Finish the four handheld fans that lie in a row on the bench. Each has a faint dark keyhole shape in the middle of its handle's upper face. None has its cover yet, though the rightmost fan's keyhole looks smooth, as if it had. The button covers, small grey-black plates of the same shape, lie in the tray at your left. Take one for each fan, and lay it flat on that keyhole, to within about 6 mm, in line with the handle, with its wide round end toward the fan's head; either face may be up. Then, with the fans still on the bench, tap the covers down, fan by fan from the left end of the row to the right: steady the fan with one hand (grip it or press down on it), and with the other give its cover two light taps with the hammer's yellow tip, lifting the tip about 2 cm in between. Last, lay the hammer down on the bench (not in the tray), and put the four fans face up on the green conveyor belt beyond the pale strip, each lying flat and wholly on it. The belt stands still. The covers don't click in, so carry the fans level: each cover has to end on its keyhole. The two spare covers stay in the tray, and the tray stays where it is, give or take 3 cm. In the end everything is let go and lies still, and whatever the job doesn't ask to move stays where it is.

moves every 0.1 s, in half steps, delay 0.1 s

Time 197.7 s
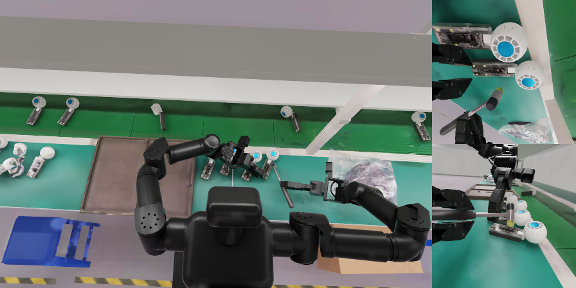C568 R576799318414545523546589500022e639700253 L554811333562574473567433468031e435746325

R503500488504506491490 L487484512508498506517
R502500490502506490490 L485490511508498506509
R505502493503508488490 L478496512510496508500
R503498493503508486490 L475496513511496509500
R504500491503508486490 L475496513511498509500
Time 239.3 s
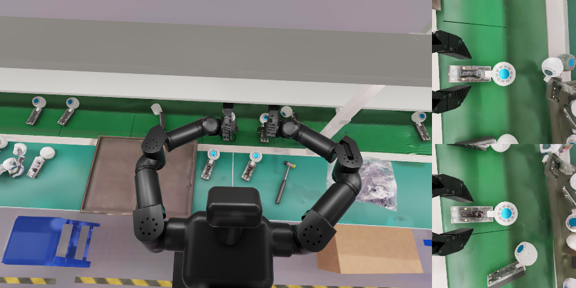C568 R567810393505594534599499487055e613718311 L513810396503594535599501488055e437732331

R498490473499506502500e519514480 L500494470
R497494477 L498494478498504499500
R497494477500504500500 L499492476
R499490476500506500500 L495490474501504498500
R499490471499506502500 L497490471
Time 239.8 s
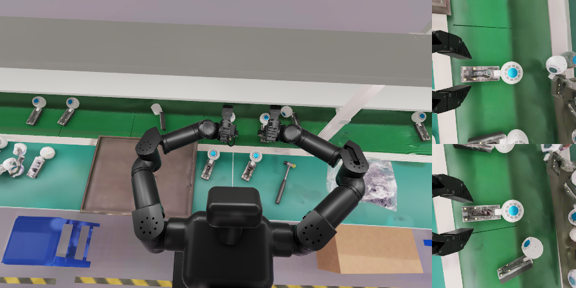C568 R566807386507594533598500482055e617719307 L513807389505594534599500484055e431734329

R499490471 L497492471500504500500
R499490471500506500500 L499492471
R498490473500506500500 L496492472500504500500
R498492478 L497494475
R497494477500504500500 L495494474498504499500
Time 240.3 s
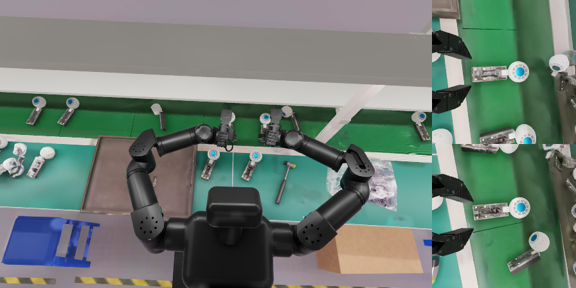C568 R566805379508594533598500478055e620719304 L511805383506594534598501481055e426734328

R493494475500506500500 L492494473498504499500e477486497
R488494471500506500500 L489494474500504500500e476484496
R490494472500506500500 L491494475500506500500
R490494472499506502500 L490496472
R492494473 L490494472500504500500
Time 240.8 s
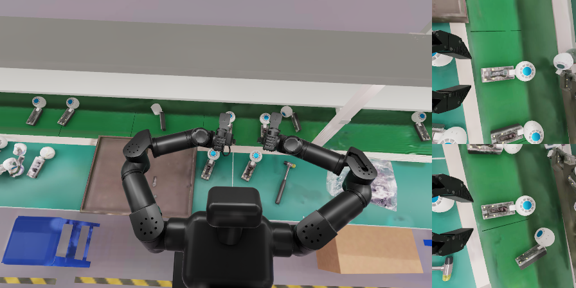C568 R565803373510594533596500473055e622719302 L509803377507594533598500478055e421732327

R493496480500504500500 L494496478
R489498480500506500500 L491500479500504500500
R481500479 L486502477e477486493
R477500477500504500500 L482502475500504500500e473484491
R477500477500506500500 L481500477500506500500
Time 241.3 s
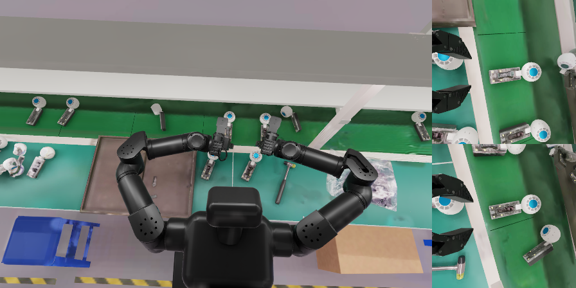C568 R562802368511594532595500468055e622720301 L506802371508594533597500476055e416731325

R477500477 L481500477
R477502477500504500500 L482500475500504500500
R481502483 L487502479
R478502480499502502500 L485504479500504500500
R481502479500504500500 L483504478500506500500
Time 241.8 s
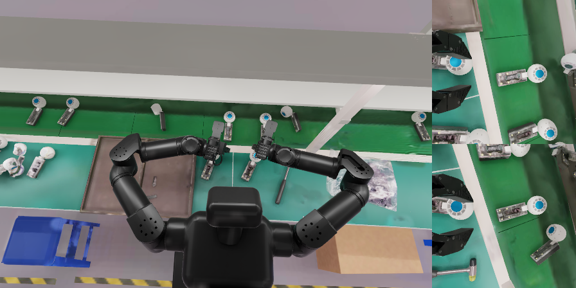C568 R557802363513594532593500464055e620722303 L501802366509594533596500473055e410729322

R477502477500506500500 L482504475
R475504477e487494516 L483504473500504500500e477488488
R478504476500504500500e486488518 L481504473500504500500e477486488
R479500478500504500500 L481500477500506500500
R482500482 L486500481
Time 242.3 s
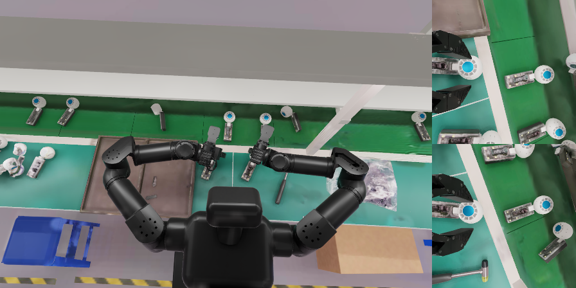C568 R552802357514594531591500459055e617722306 L496802360511594533595500468055e404728319

R483504482500502500500 L488506482
R482512480500504500500 L487512479500504500500
R479516476e480492522 L487516475
R483514478498504499500e480484522 L486514477
R486508486 L489514478498502499500
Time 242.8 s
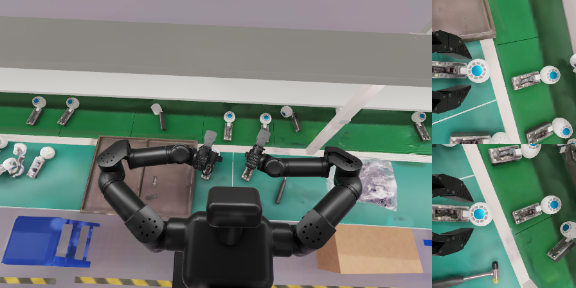C568 R548804353515594531590500456055e614723309 L493804356511594533594500467055e400728316

R486508486 L491512481
R489510485500502500500 L492512482500504500500
R492508488e485480515 L496508490
R493510491e486472518 L498510490
R496506498 L498512490
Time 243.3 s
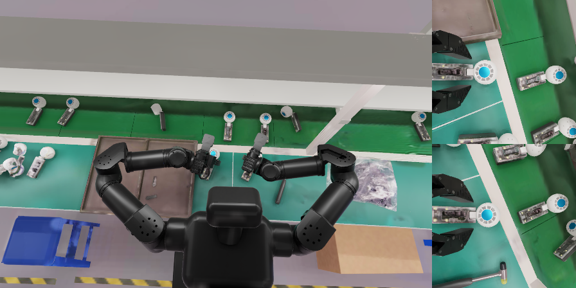C568 R545806349516594530589500454055e611721312 L490806352512594533594500465055e398729313

R497510497 L498516488
R496512494 L499516491
R496512494e487482512 L499514491
R496512494e485476515 L499512493
R498504499 L499510493
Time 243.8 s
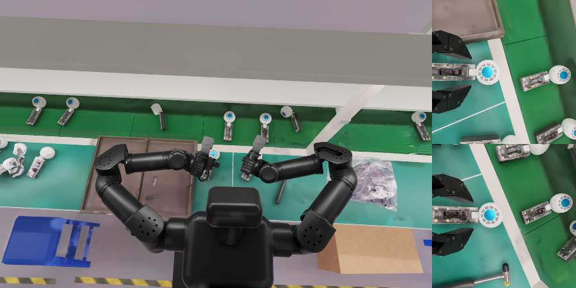C568 R545809348516594530589500455055e608719315 L490808351512594533594500465055e397730313

R499506497 L499510493
R497506497 L500510494
R495508496e487482512 L500508494
R495508496e484476513 L500508494
L500508494
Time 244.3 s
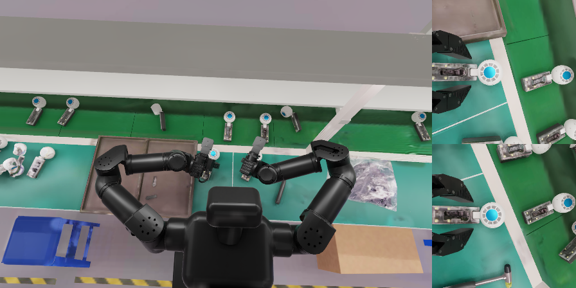C568 R544810347516594530589500454055e606716316 L489810350512594533594500465055e397730312

R500502500 L500508496
R498504499 L500508496
R496506498e488486508 L500508496
R496506498e485484511 L500508496
R498502499 L500506496
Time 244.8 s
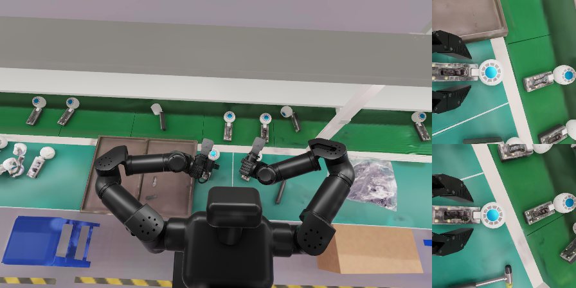C568 R544811347516594530589500454055e604714318 L489811350512594533594500465055e397731312

R498504499 L500506496
R497506497 L500508494
R497506497 L500508494
R497506497e488488508 L500508494
R496504498e489488506 L500504496
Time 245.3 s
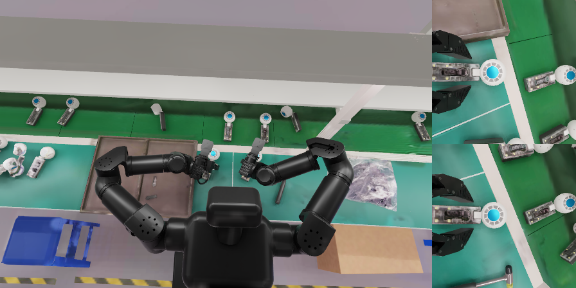C568 R544812346516594530589500454055e603713319 L489812349512594533594500465055e396731311

L502504496
L501504498
hold
hold
hold
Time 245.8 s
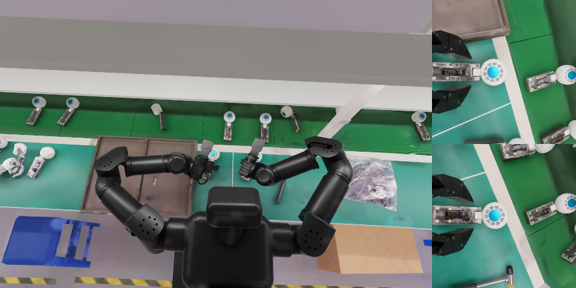C568 R543813346516594530589500455055e602712320 L489813349512594533594500465055e396732311

hold
R500506500 L501506498
R501512498 L501512498
R500516496 L500514496
R500514496 L499510497
R501512498 L501510498
R501512498 L500510500
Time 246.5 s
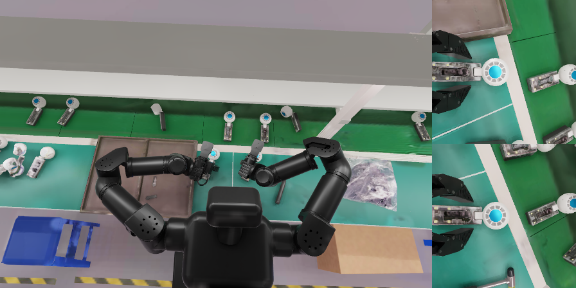C568 R543815346516594531589500455055e601713320 L489815348512594533594500465055e396733311

R501510498 L501510498
R499510497e491496505 L500508500
R500510500e491496505 L502508501
R500506500 L502508501
R502506501 L503506499
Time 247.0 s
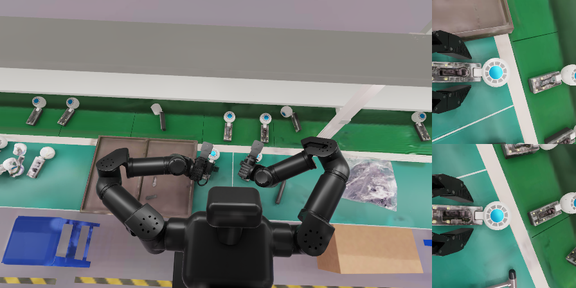C568 R543817346516594531589500455055e600714321 L489818348512594533594500465055e397734311

R501508498 L501506498
R501508498 L500506500
R499506497 L500506500
R498506499 L500504500
R500508500 L503504499
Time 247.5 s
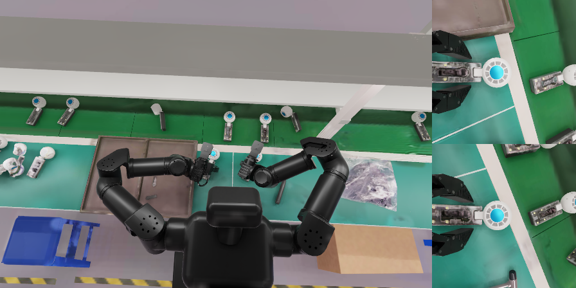C568 R543818346516594531589500455055e599714321 L489819348512594533594500465055e397734311

R501508498 L502504501
R501506498 L502506501
R499506497 L500506500
R499506497 L501506498
R501508498 L500504500
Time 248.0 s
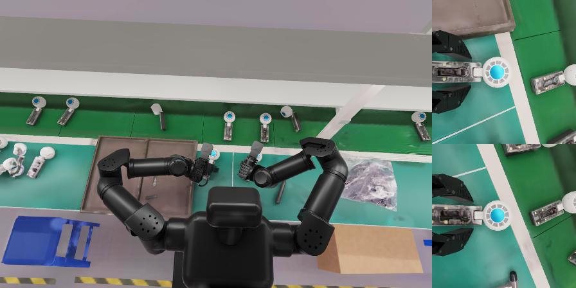C568 R543820346516594531589500455055e599715321 L489820348512594533594500465055e397735311

R500506500 L502504501
R500504500500500500488 L502502501500500500488
R499502497500500500488 L501500498498500499488
R499502497500500500491 L500500500500500500490
hold
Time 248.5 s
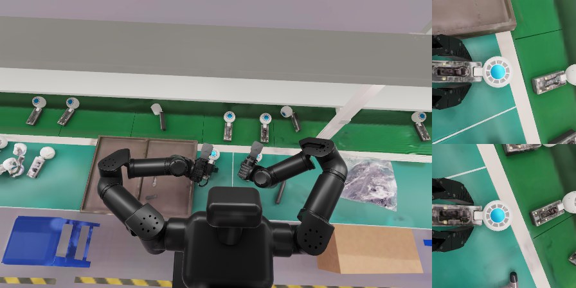C568 R543820346516594531589500455046e599715321 L489821348512594532593500465046e397735311

hold
hold
hold
hold
R500500500500500500485 L500500500500500500486
R500500500500500500485 L500500500500500500486
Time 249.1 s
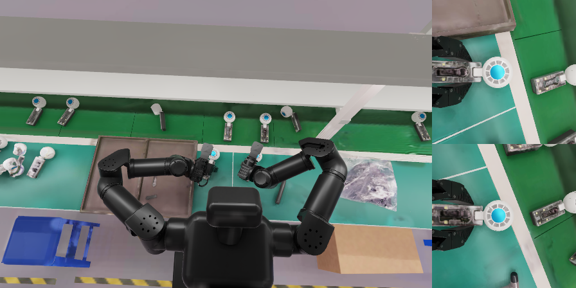C568 R543820346516594531589500455043e598715321 L489821348512594532594500465043e397735311

R500500500500500500487 L500500500500500500486
R500500500500500500487
R500500500500500500487
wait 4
R500492500 L501492498
R500484500 L501484498
R501470518500494500490 L501470518500496500490
R501460535502490501490 L502458538501492498490
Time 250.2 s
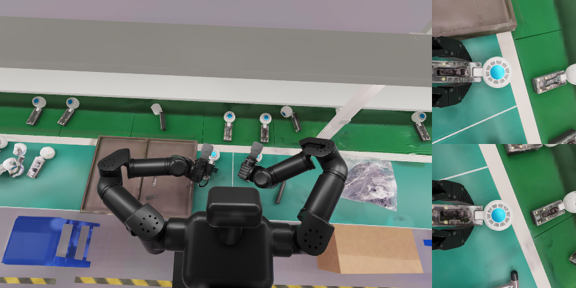C568 R544819345516594530590499456043e599714321 L489819347512594531594500465043e397734311

R499470545504492502490 L505468545503492499490
R500486541502494501490 L504486538
R502494538 L503496534503496499490
R501494539502496501490 L503496536
R500494537 L505496535501496498490
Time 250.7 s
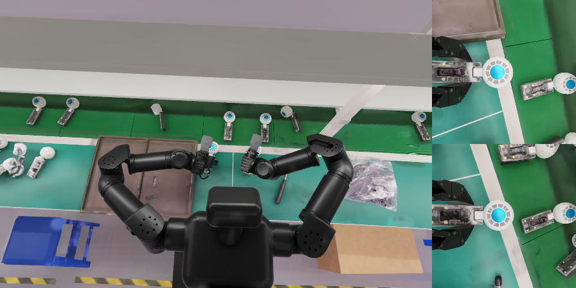C568 R544815353514594531593499462043e601710320 L489815356510594532595500470043e399732314

R500494537502496501490e509500495 L504494536
R500494537502496501490e509502495 L505494535503496499490
R502496533502496501490 L503494534e509510504
R500498532 L504496532500496500490e511510505
R501496535502496501490 L502498533
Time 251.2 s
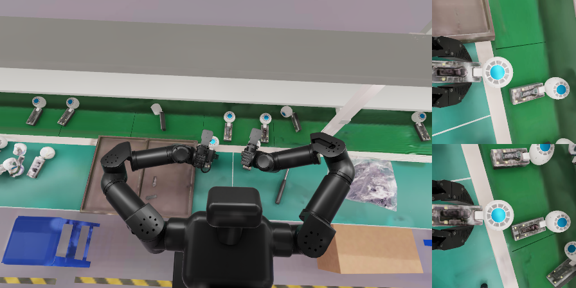C568 R544815361512594531594499467043e602709319 L489815363509594533596500473043e402733316

R498494536502494501490 L504496532501496498490
R500494537502496501490 L503494534
R498494536502496501490 L505494535501496498490
R498494536502494501490 L503494536502494501490
R498494536 L505494535
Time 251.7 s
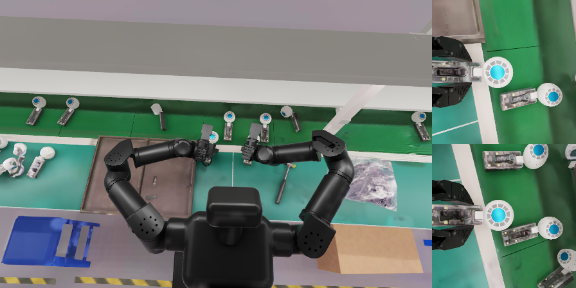C568 R544816368510594532596499472043e601708320 L489816371508594533597500477043e405733318

R501494535502496501490 L504494532501496498490
R499494534502494501490e500504500 L503494534
R500494537e500506500 L503494534501496498490
R501496535502496501490 L505494535e515508506
R499496534 L505494535503496499490e515508506
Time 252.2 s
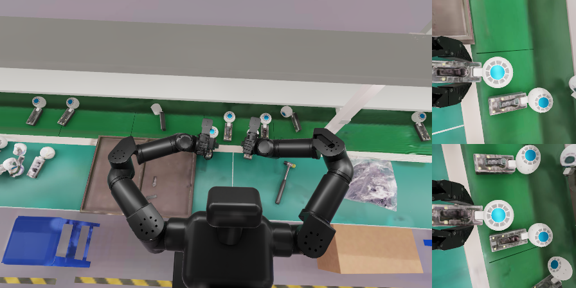C568 R544816376509594533597499477043e600708321 L490815379507594533598500480043e409733320

R499494534502496501490 L504498532
R498494536502494501490 L502498531500496500490
R498494536 L503494534500496500490
R499494534502496501490 L503494534501496498490
R499494534501494503490 L503494534501496498490
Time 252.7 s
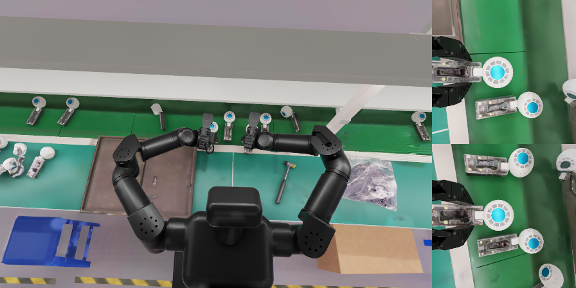C568 R544816382507594533598499481043e598708322 L490816385505594533599500483043e412733322

R501496535 L503496534501496498490
R502496538502496501490 L505496535503496499490
R497496533502494501490 L503496534
R500496532503496499490 L504496532501496498490
R501498529501496498490e492512503 L501496529e517508505
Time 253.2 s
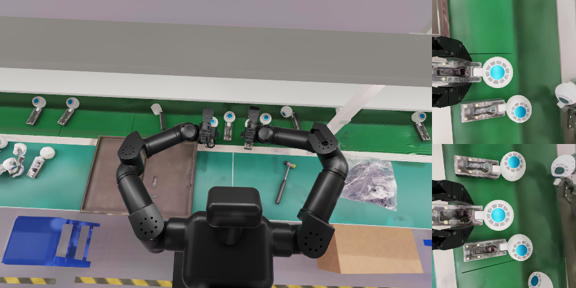C568 R544816390505594534599500486043e595708323 L490816393504594534599500486043e416733325

R500500526e495512502 L503498525500496500490e516508504
R499500523501498503490 L504498521
R497498523 L505498519
R500496515 L503496514
R499498513 L501498513
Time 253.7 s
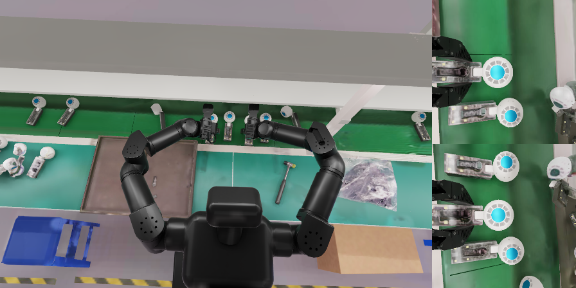C568 R544816395504594534599500488043e593709324 L490816398503594534599500489043e420734326

R497502514 L503502514
R498502514 L503502514
R498502514500498500490 L503502514
R499502513 L501502513
R499502513 L502500512
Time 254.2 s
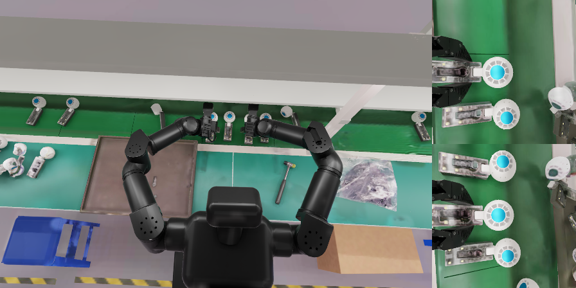C568 R544817398504594534599500489043e591710325 L490818401504594534599500489043e423734327

R501502509 L502500510
R501502509 L502500510
R501502509 L502500510
R499502508 L502498510
R499500508 L503498508
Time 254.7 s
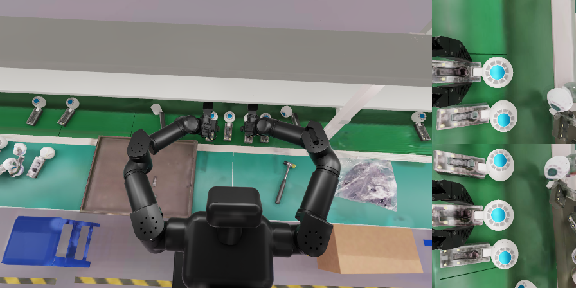C568 R544818399504594534599500489043e590711325 L491819402503594534599500489043e424734327

R500500506 L501498507
R501500507 L501500507
R500500506 L501498507
R499500508 L503498508
R499500508 L503498508
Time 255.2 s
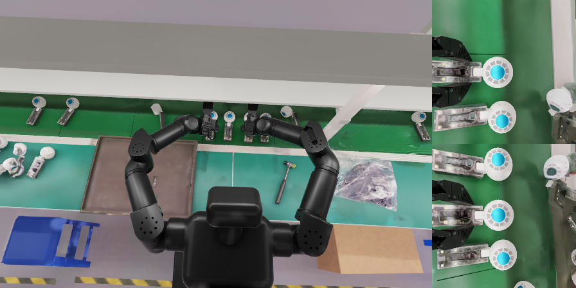C568 R544819401504594534599500490043e589711326 L490819404503594534599500489043e425734328

R500500506 L504498506
R500500506 L501498507
R500502506 L503498508
R500502506 L501500507
R500500506 L502498505
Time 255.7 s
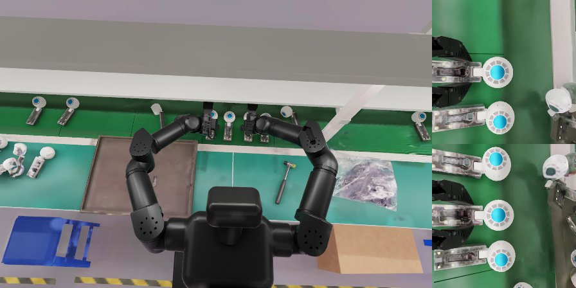C568 R544820402504594534599500489043e588712326 L491820405504594534599500489043e426733328

R500498504 L502498505
L503496503
L503496503
L503496503
L501496503
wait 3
R499500502 L502500501501498498490
R499504502 L500504500
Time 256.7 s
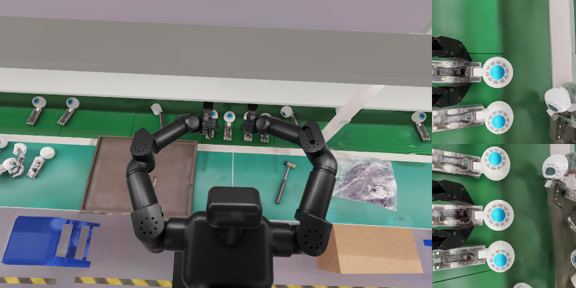C568 R544819402504594534599500489043e587712326 L491819405504594534599500489043e427733328

R500506500 L498508499
R499508497 L498508499
R499508497 L500508500
R498506499 L501508498
R498506499 L501508498
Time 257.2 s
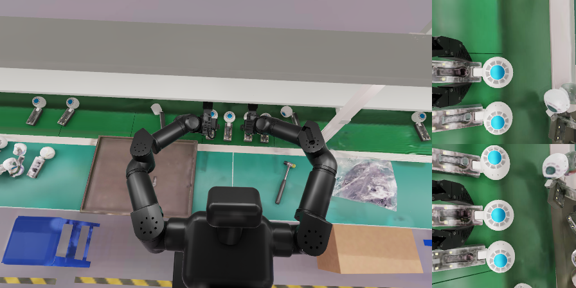C568 R544820402504594534599500489043e587713326 L491820405504594534599499489043e427734328

R498506499 L501508498
R499508497 L501508498
R501508498 L502508496
R501508498 L501508498
R500508500 L501510498
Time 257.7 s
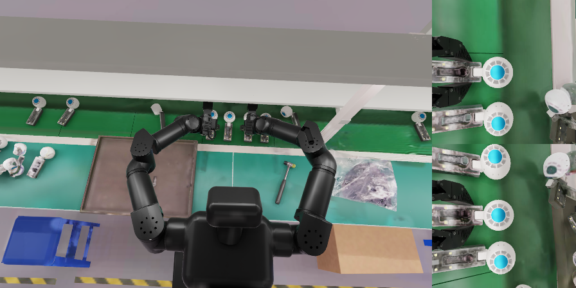C568 R544821402504594534599500489043e587713326 L491821405504594534599499489043e427734328

R498506499 L501508498
R498506499 L501508498
R498506499 L501508498
R501506498 L502508496
R501506498 L502508496
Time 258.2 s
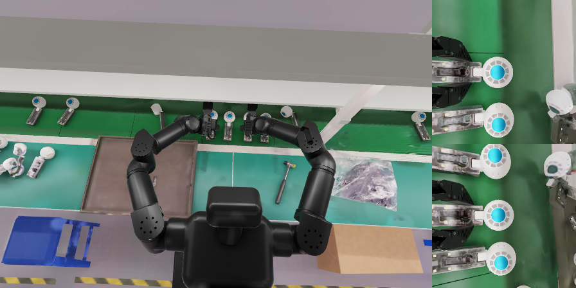C568 R544822403504594534599500489043e586714326 L491822405504594534599499489043e427735328

R501508498 L503508499
R501506498 L503506499
R498506499 L501508498
R500500500 L500500500
hold
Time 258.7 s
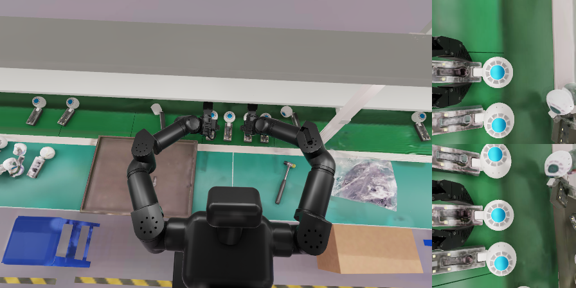C568 R544823403504594534599500489043e586714326 L491823406504594534599499489043e427735328

hold
hold
L500502500
R500502500
R500502500500500500514 L500502500500500500514
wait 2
R500502500500500500495 L500502500500500500495
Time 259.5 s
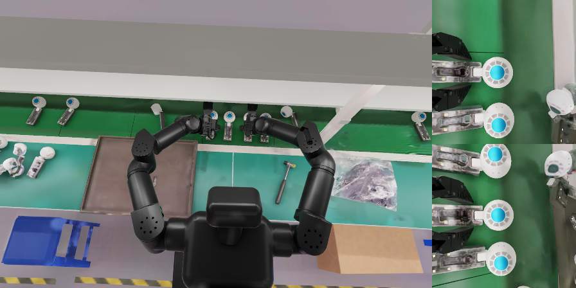C568 R544823403504594534599500489053e586714326 L491823406504594534599499489052e427735328

R500502500500500500492 L500502500500500500491
R500502500500500500493 L500502500500500500493
hold
hold
hold
